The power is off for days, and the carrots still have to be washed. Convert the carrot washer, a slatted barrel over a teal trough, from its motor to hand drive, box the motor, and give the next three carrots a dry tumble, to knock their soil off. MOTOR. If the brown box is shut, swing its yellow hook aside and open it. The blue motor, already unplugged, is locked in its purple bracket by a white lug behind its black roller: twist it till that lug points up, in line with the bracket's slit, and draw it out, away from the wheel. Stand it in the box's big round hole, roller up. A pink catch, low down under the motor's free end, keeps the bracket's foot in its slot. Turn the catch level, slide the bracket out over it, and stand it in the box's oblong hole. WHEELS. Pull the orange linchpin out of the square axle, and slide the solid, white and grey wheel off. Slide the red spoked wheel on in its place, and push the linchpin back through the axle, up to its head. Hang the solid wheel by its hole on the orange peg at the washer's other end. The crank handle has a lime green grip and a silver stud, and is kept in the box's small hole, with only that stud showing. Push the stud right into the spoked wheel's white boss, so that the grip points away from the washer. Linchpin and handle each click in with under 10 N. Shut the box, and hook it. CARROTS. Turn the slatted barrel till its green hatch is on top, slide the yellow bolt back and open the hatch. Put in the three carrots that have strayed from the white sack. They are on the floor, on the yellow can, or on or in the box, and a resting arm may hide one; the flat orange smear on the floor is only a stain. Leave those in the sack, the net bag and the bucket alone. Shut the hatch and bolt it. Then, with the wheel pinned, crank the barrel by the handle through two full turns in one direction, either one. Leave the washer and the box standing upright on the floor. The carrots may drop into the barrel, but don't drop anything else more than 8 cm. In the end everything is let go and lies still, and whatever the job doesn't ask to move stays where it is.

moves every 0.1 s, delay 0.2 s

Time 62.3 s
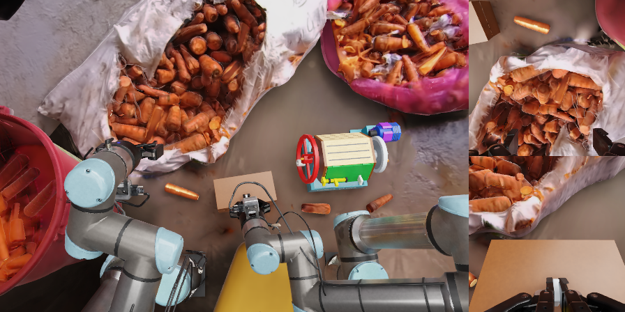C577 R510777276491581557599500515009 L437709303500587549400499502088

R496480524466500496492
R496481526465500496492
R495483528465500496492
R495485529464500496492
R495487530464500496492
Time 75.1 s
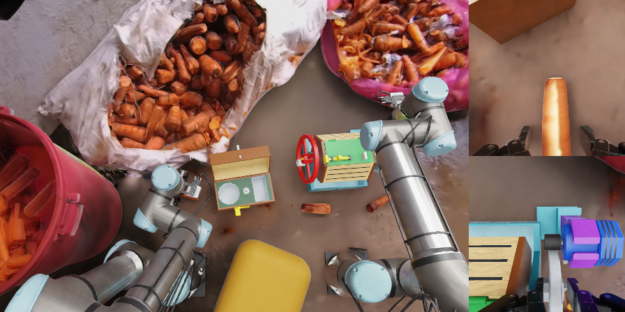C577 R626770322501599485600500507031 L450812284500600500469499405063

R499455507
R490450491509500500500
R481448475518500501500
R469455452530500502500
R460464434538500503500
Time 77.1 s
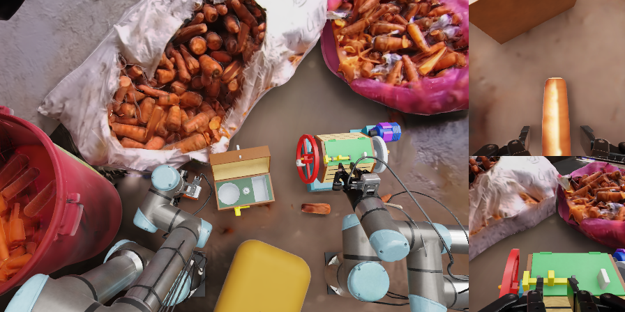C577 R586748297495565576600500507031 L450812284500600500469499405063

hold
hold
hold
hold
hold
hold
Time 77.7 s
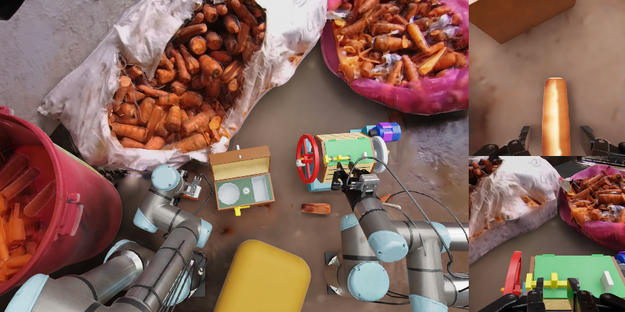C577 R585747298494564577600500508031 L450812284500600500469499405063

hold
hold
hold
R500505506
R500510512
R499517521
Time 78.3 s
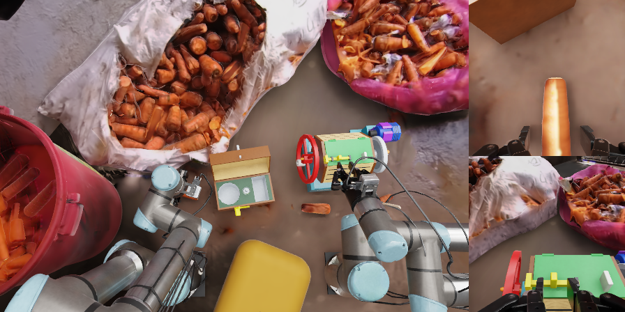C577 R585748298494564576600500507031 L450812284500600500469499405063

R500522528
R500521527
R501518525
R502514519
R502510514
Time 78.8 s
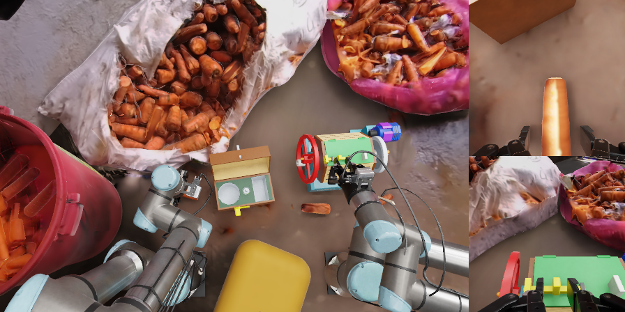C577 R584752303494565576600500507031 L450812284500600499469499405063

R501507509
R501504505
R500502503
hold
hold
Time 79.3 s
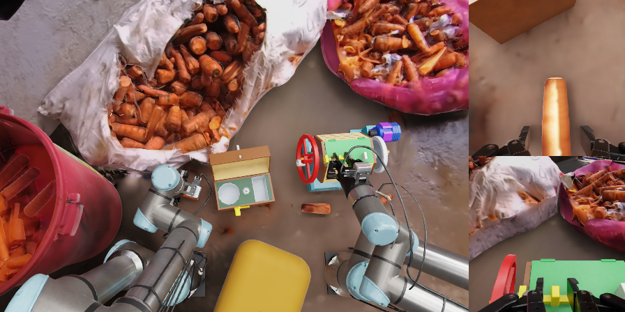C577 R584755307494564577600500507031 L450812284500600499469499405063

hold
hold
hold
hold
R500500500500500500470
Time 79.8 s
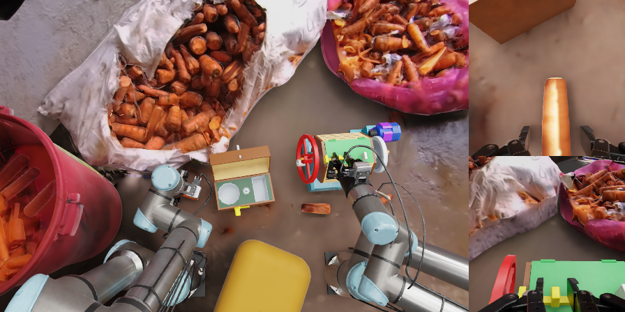C577 R584756307494564577600500507031 L450812284500600499469499405063

R500500500500500500470
R500500500500500500470
hold
R500500500500500500486
R500500500500500500490
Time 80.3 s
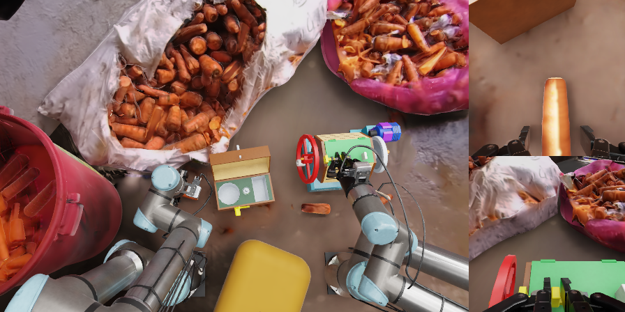C577 R584756307494564577600500507013 L450812284500600499469499405063

R503500500501500500490
R505500500501500500490
R510500500
R514500501
R516500501
R516500501
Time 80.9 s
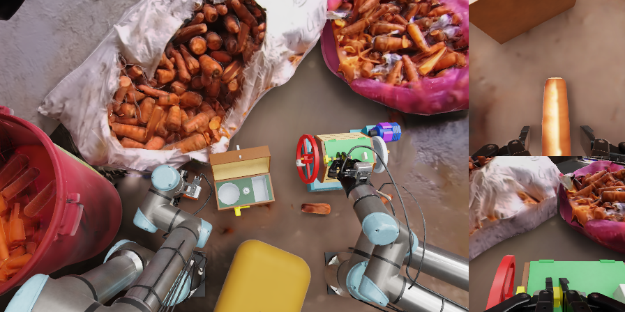C577 R585756307494564577600500508011 L450812284500600499469499405063

R511499501498500500490
R505498502495500500490
R501495503490500500490
R499493504485500500490
R499490506479500500490
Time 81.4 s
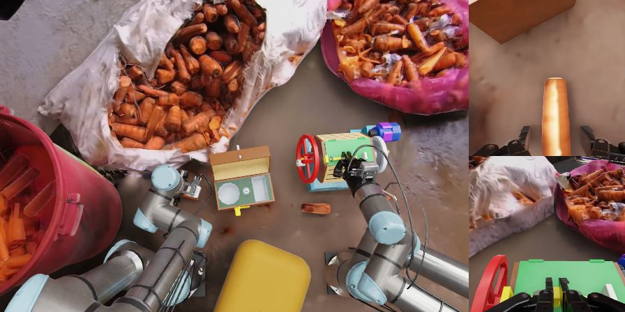C577 R589756308494565576600500507011 L450812284500600499469499405063

R499488508475500499490
R499486510471500499490
R499486511469500498490
R499486512468500498490
R499486513468500498490
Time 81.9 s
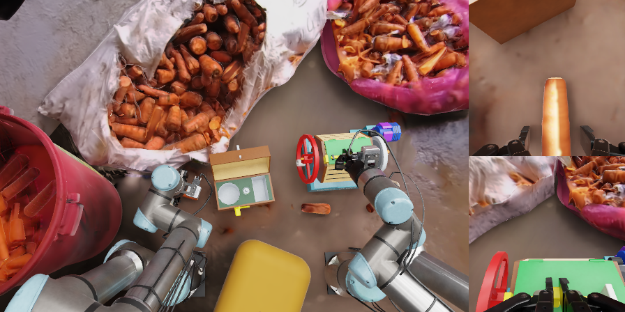C577 R589753309496580560600500507011 L450812284500600499469499405063

R499487514468501498490
R499488515468501498490
R499489515468501499490
R499490516468500499490
R499491517468500499490
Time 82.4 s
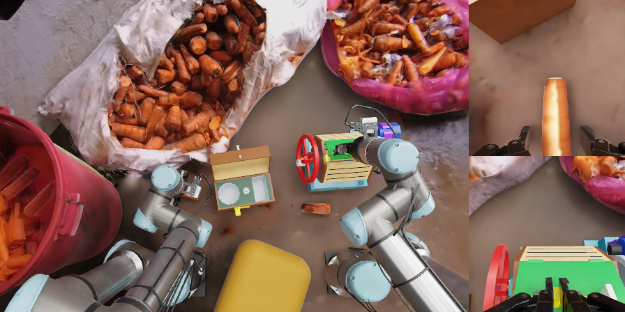C577 R589749313498595530600500507011 L450812284500600499469499405063

R499492517468500498490
R499493518468500498490
R499494518468500498490
R499496518468500498490
R498497518468500498490
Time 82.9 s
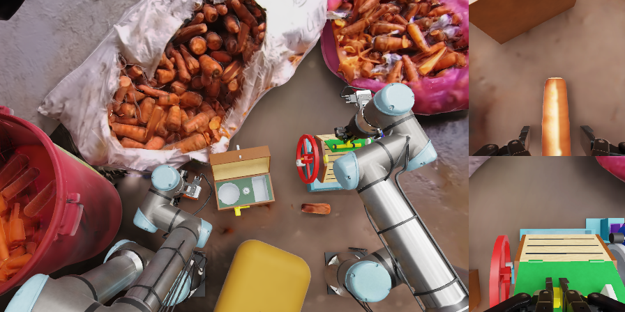C577 R588747318501600496600500507011 L450812284500600499469499405063

R498498519468500498490
R498499519468500498490
R499501519468500498490
R499502519468501498490
R499503518468501498490
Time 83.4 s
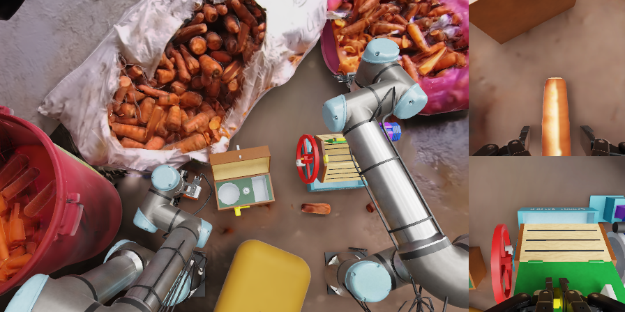C577 R588747323503593463600499507011 L450812284500600499469499405063

R499504518468501498490
R499505516471500498490
R499505514474500499490
R499504512479500499490
R499504510483500499490
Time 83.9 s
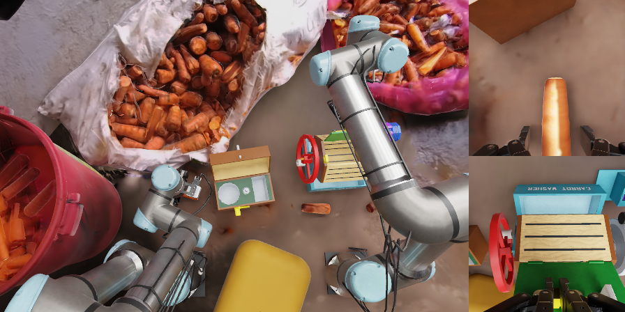C577 R588748328505575434600499507011 L450812284500600499469499405063

R499502507488500500490
R499501505493500500490
R499500503496500500490
R499499502
R499499501
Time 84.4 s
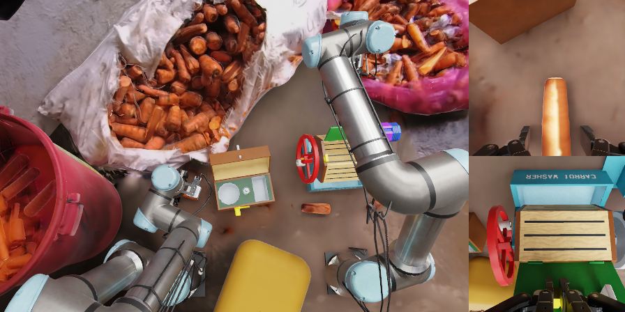C577 R588750330506563422600500507011 L450812284500600499469499405063

R500499501
hold
hold
R500499501501500500540 L500500500500500500460
R500499501501500500540 L500500500500500500460
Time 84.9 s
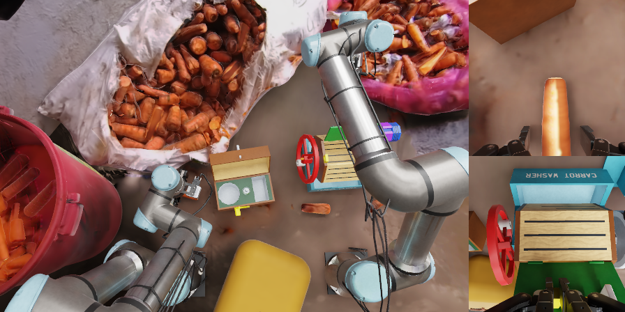C577 R588750330506562421600500507011 L450812284500600499469499405063

R500499501501500500540 L500500500500500500460
R500498501501500500540
R499492508500500500527 L500500500500500500460
R499487515500500500511 L500500500500500500464
R498477527 L500500500500500500469
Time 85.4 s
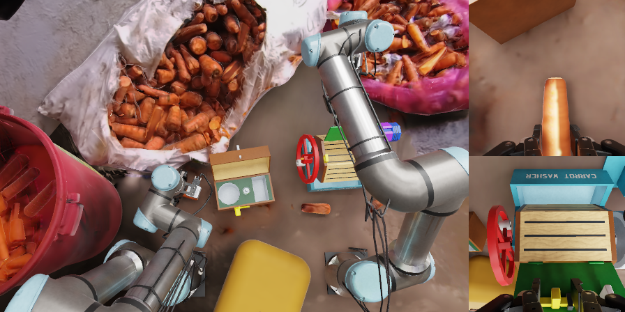C577 R588750331506562422600500507045 L450812284500600499469499405034

R498470537 L500500500500500500469
R504455526505505496500 L499489500500500499469
R511443512510509492500 L499477500
R529450479515513488500 L503455509501499499490
R544461450519517486500 L508436518
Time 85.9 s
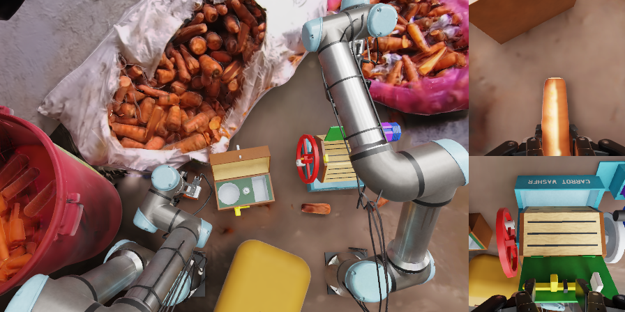C577 R587742338506563422600499506050 L450811284500600499469499405032

R556475427521519485500 L515420532502497500490
R563488413521520485500 L520410543503495500490
R567496406521520485500 L524405551503494500490
R568500403521521485500 L526402556503494500490
R569502401521521486500 L529402558503494500490
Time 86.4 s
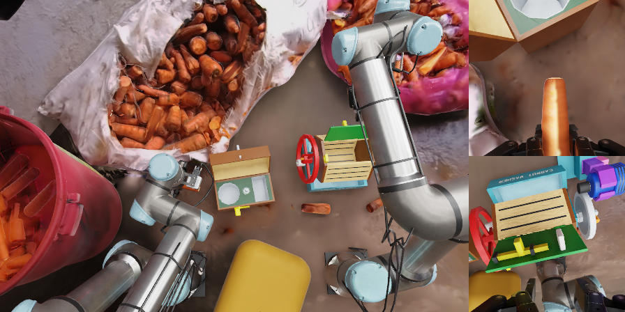C577 R600730324503576435598485488050 L453793291500600501471501404032

R569503401521522487500 L531402559503494500490
R568512403522524488500 L539405557504493500490
R566521405522526489500 L547408556504493500490
R557544418523528490500 L561417550504492500490
R549565431524530491500 L574425546504492500490
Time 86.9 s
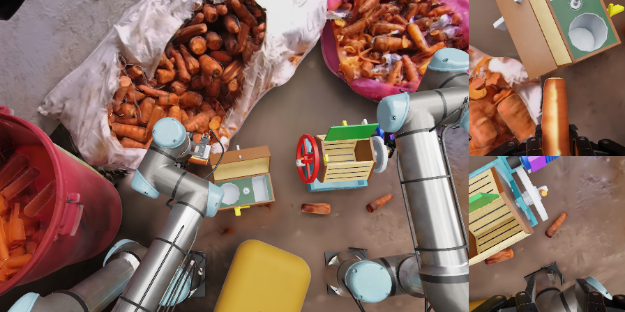C577 R621730295502588453590477462050 L462763309500600504478504403032

R535585450524529493500 L588441536504492500490
R524598466523529494500 L600455528504492500490
R515606480522527495500 L608471517503493500490
R508611489520526496500 L613484508503493500490
R504605494518523497500 L615493500503493499490
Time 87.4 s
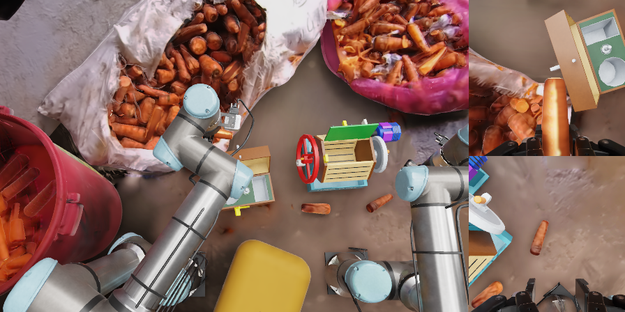C577 R635750276500597476572483432050 L485743322500600509486509401032

R502598497516521498500 L616498495503494499490
R501581498513517498500 L615501490503494499490
R500566498511514499500 L615502488503494499490
R500545498507510499500 L613504484503494499490
R500528498505506499500 L612505482503494500490
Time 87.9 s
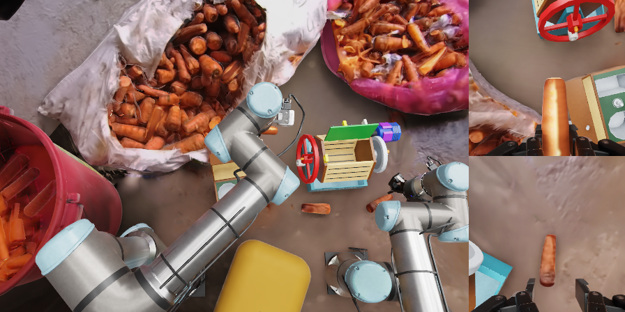C577 R637780274500600494553495416050 L519740323500599512492512401032

R500515499502503500500 L611506479503494500490
R500508499 L610506478503494500490
R500504500 L609507476503494499490
R500502499 L609507475503494499490
L608509475503494499490
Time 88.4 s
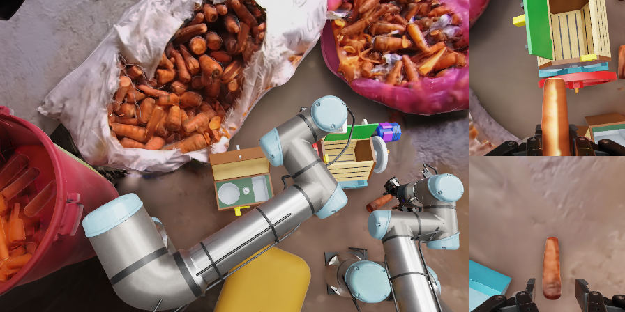C577 R637789274500600500548500412050 L553741318499599515499515401032

L606510475503494499490
L591522480503495500490
L576533486503495500490
L551541493502497500490
L532544499
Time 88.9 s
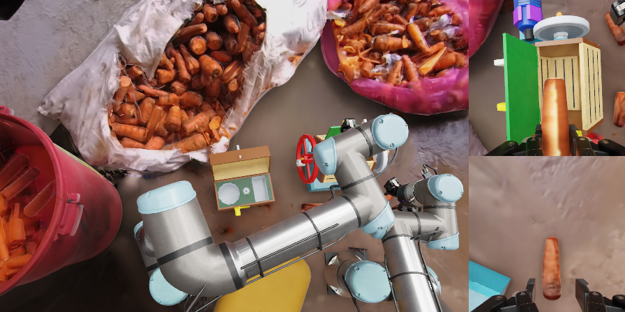C577 R637789274500600500547500412050 L584745311499598518505518402032

L518540502
L508535503
L504525503
L502516502
L500509501
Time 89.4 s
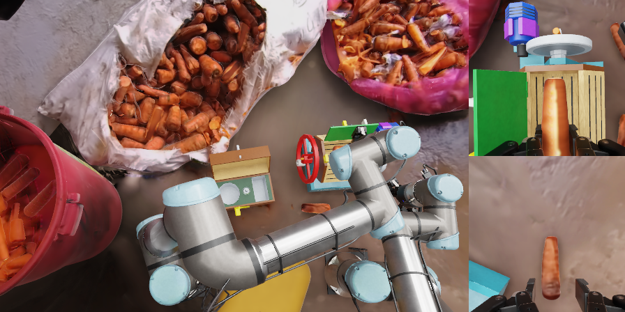C577 R637789273500600499548499412050 L594756310499598519507519402032

L500505501
L499503501
L500502501
hold
hold
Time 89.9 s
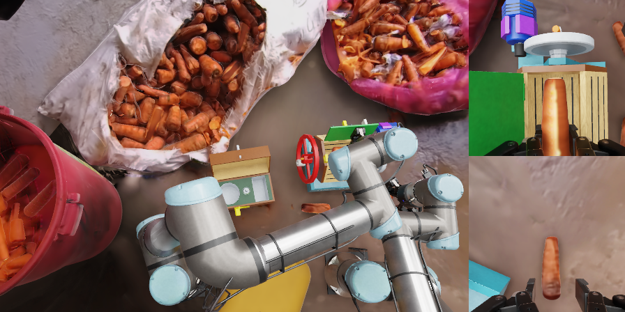C577 R637789274500600499548499412050 L595759310499598519507519402032

hold
hold
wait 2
R500510500500500500513 L500499500500500500517
R500519501500500500513 L500500500500500500517
R499534500500500500513 L500500500500500500517
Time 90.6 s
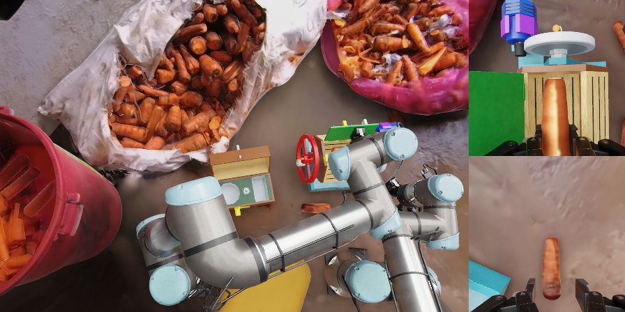C577 R637789274500600500548500412050 L595759311499598519507519402032

R499546500500500500513 L500500500500500500517
R499553500 L500491498500500500515
R499556499 L500482496
R500549499 L500467493
R500540498 L500453490
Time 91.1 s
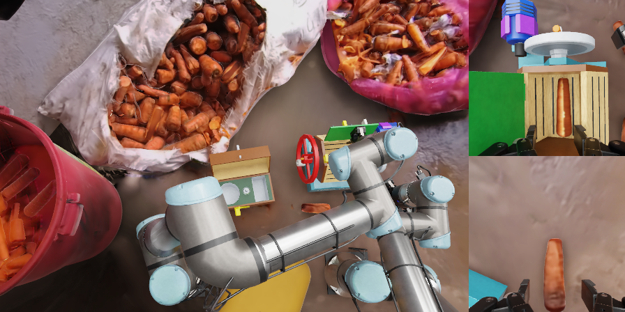C577 R637799275500600500548500412063 L595759311499598519507519402049

R500529498 L490439496499500497500
R500521498 L479429504499500495500
R500513498 L461424518498500491500
R500508498 L445422531497501489500
R500505498 L433422540496501486500
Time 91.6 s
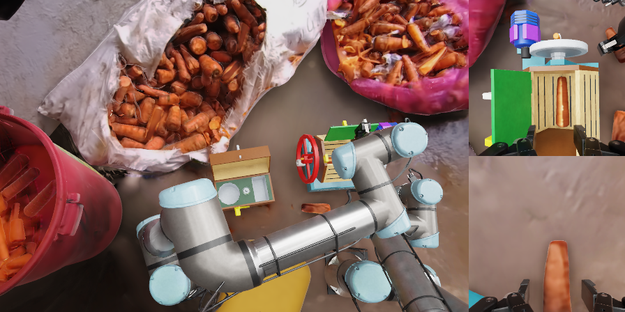C577 R636810275500600500548500412063 L593745310500598519507519402049

R500503498 L425422545496501485500
R500502499 L419425545496501484500
L415427544496502483500
L408437537496502482500
L402445531495502482500
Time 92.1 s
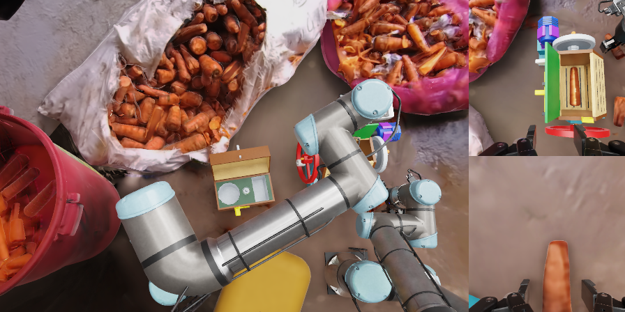C577 R636812274500600500548500412063 L573722321514598515509514401049

L397464517495502482500
L393480505495502482500
L393499490495502482500
L395514479496501483500
L404522473496501484500
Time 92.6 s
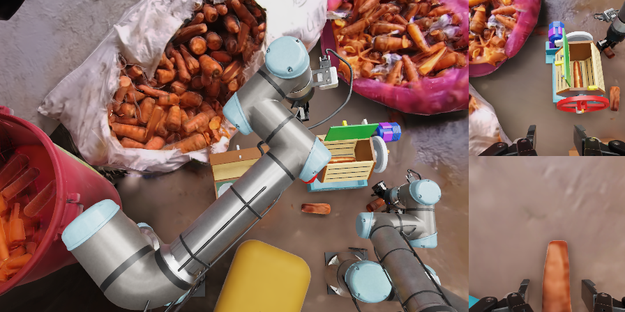C577 R636812274500600500548500412063 L543708330532594509509507401049

L413527470497501486500
L429525473497501489500
L442522477498501491500
L461515484499501494500
L476509490499500496500
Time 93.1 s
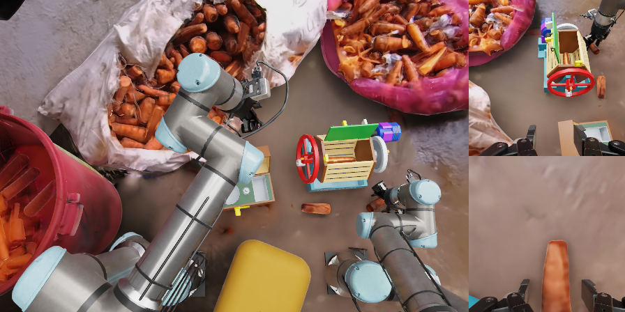C577 R636812274500600500548500412063 L515713323546589505508501400049

L487505494
L494502497
L497501498
hold
hold
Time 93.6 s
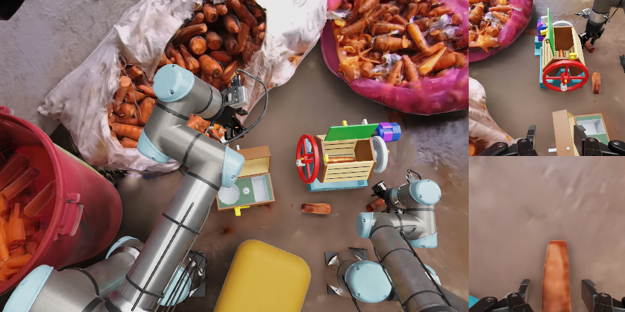C577 R636812274500600500548500412063 L508716320550587504508500400049

hold
hold
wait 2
R500500500500500500460
R500500499500500500460
R500500499500500500460
